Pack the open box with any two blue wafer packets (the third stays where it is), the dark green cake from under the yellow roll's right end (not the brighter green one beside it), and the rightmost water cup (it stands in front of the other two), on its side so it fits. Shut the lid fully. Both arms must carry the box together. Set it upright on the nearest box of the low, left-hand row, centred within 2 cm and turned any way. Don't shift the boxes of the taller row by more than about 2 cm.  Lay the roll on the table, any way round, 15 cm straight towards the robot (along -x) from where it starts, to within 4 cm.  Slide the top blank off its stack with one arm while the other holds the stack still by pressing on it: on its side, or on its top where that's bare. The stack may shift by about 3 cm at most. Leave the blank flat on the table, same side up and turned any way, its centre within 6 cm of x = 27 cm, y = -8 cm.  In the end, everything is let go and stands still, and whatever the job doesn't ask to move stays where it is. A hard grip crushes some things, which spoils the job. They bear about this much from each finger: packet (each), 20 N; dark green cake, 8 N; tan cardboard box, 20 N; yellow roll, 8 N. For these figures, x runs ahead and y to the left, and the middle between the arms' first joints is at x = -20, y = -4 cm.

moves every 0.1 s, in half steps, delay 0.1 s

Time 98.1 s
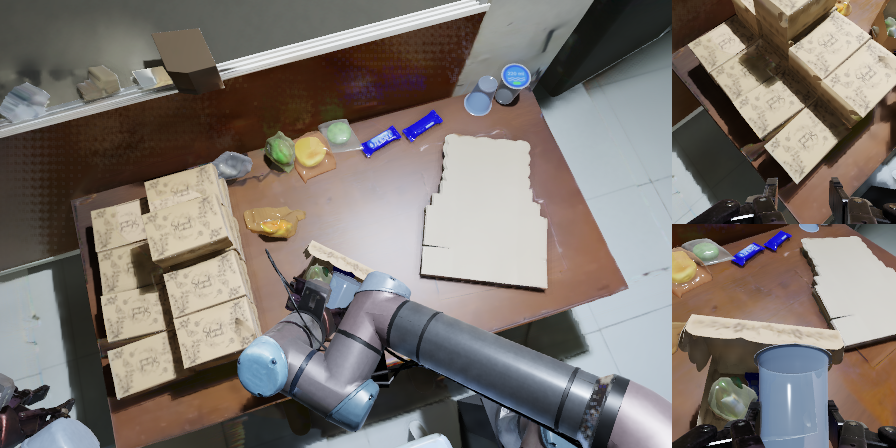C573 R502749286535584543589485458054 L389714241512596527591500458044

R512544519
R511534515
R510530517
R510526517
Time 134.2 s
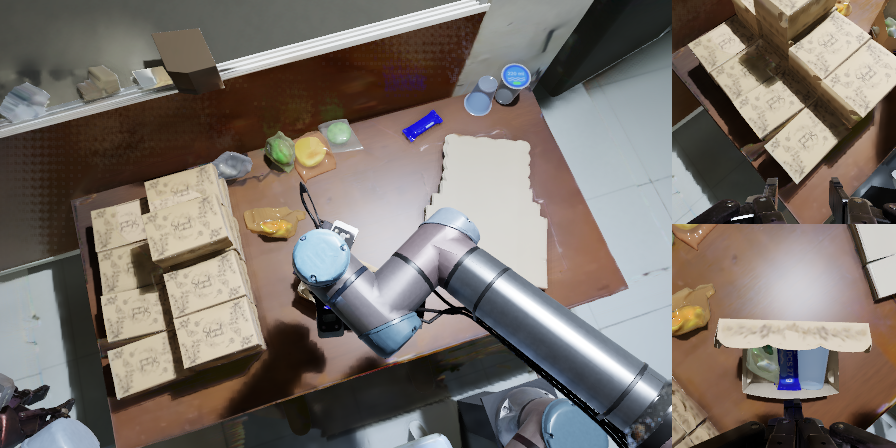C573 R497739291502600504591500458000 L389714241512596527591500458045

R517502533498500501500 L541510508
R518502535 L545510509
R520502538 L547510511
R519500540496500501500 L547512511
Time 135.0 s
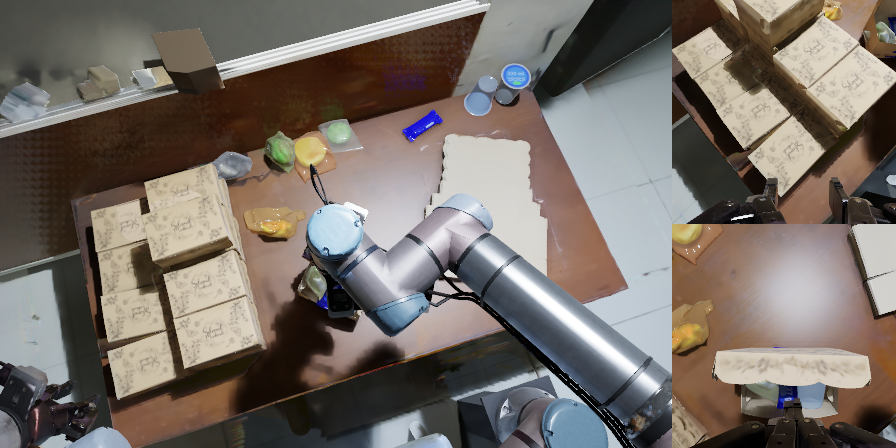C573 R501739298501600503591500458000 L398716243512596527591500458045

R516504535498500501500 L545510509
R518504535 L547510509
R518504535 L547510511
R518504537498500501500 L547512511
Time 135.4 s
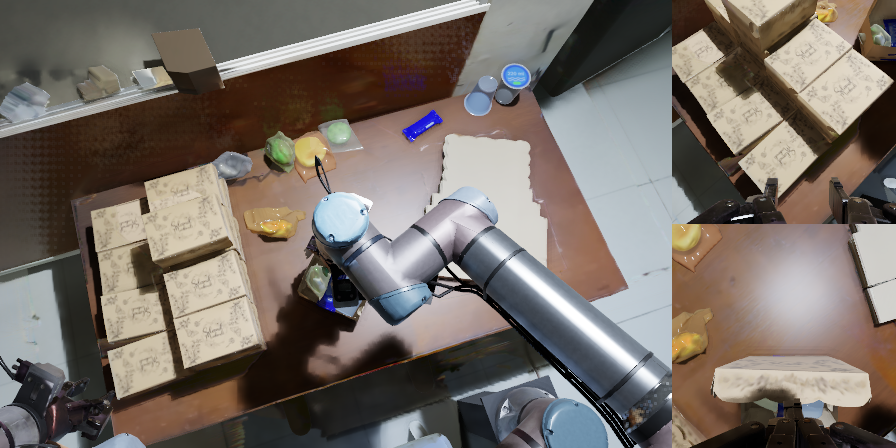C573 R503739302501600502591500458000 L404718244512596527591500458045

R514504530 L537510509
R512506526 L537510509
R511508523 L537510509
R511510523 L541510508
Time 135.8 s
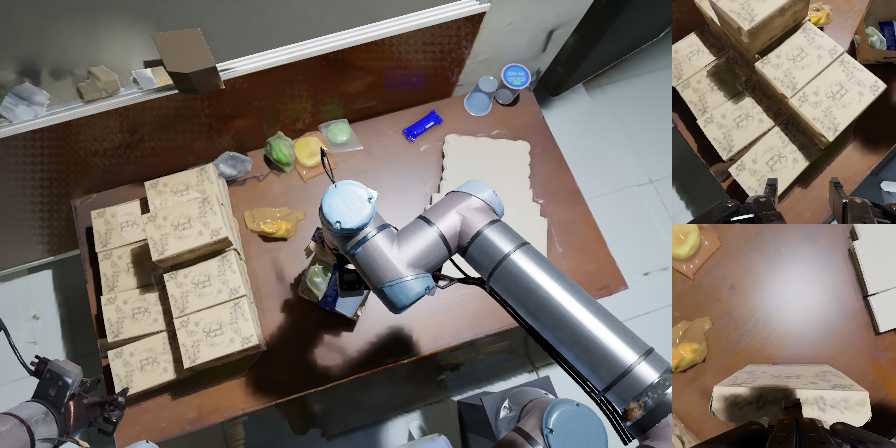C573 R505739306500600501591500458000 L409719245512596527591500458045

R511512525 L545510509
R511512525 L547510509
R511512525498500500500 L547512509
R511514525 L547512511
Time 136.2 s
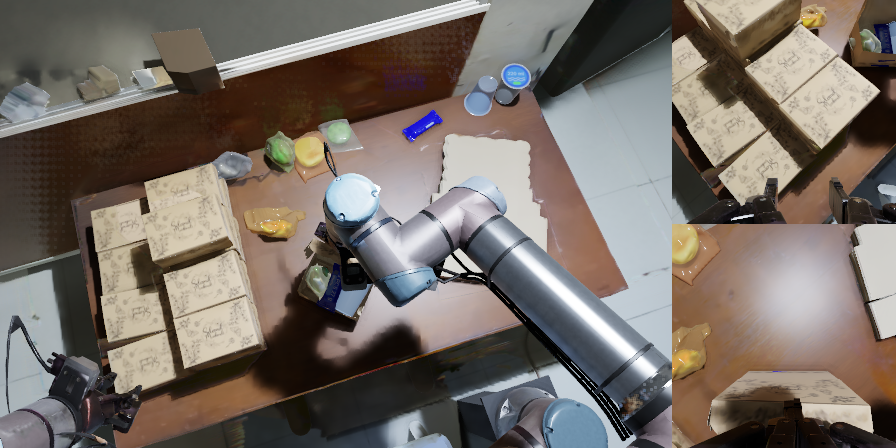C573 R506740309500600501591500458000 L414720246512596527591500458045

R508510518 L537510509
R505512514 L537510509
R504514509 L537508509
R503516507 L541510508
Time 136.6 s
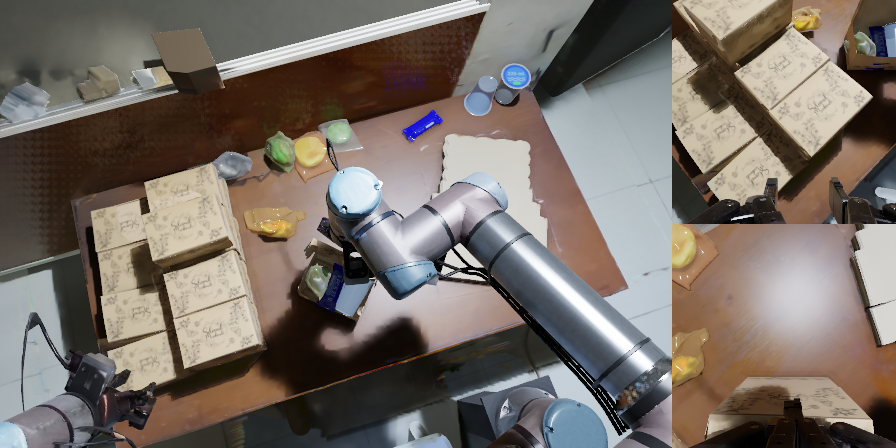C573 R507741311500600500591500459000 L419721247512596527591500458045

R503518505 L545510509
R503520503 L547510509
R502520500 L547512509
R502520500 L547512511
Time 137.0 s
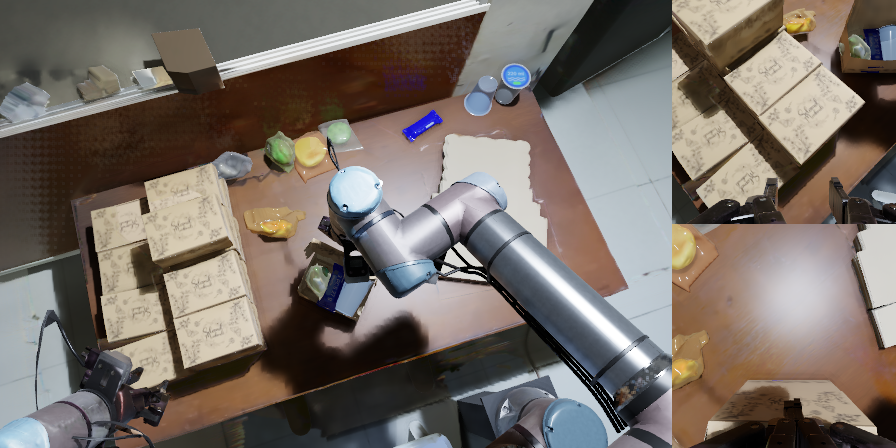C573 R507743312500600501591500459000 L424722248512596526591500458045

R502518500 L537510509
R499518496 L537510509
R498518491 L537510509
R495520485 L541510510
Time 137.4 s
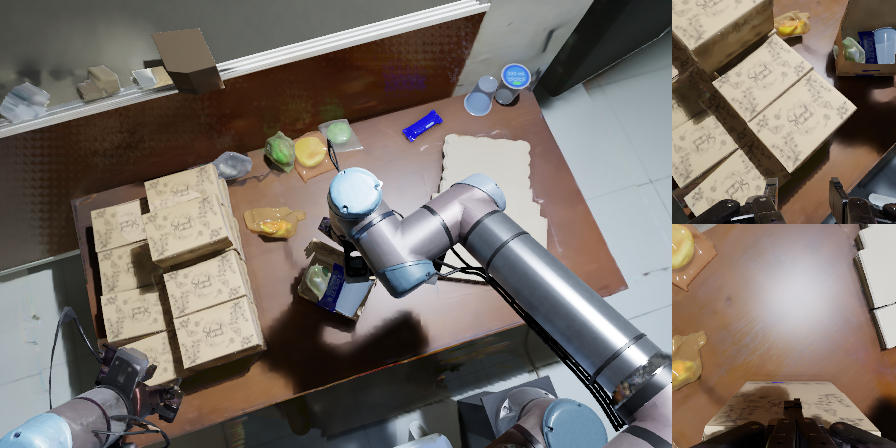C573 R507745312500600501591500459000 L429724249512596526591500458045

R492522482 L545510509
R492522480 L547510509
R492522480 L547510509
R493522478 L547512509
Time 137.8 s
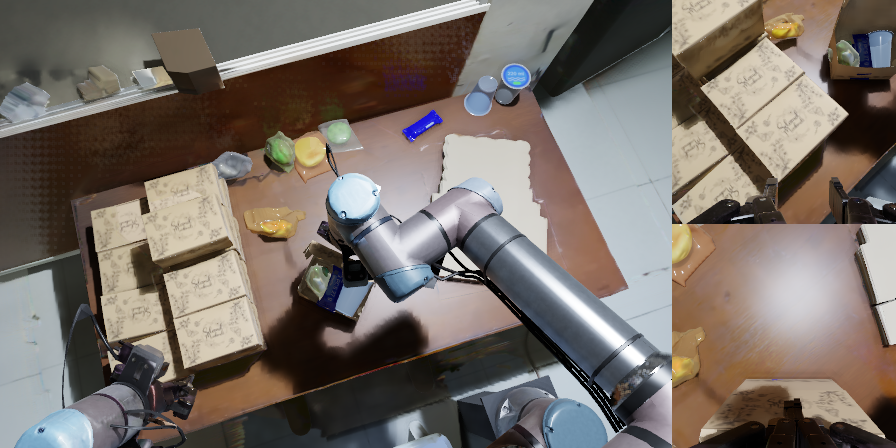C573 R506747311500600501591500459000 L434725250512596526591500458045

R494518482 L537510509
R492518480 L537510509
R491520477 L539510509
R488522473 L541510510
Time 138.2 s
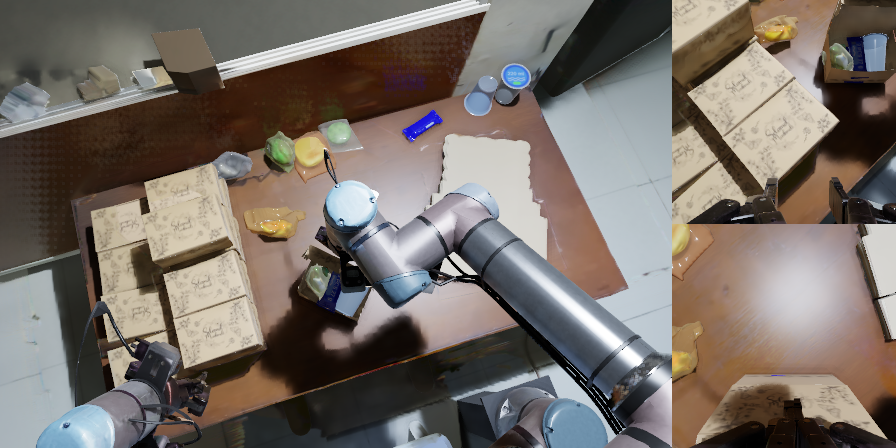C573 R506748308500600501591500459000 L439726251512596526591500458045

R486524470 L545510509
R487524468 L547510509
R487524468 L547510509
R487524468 L547510509
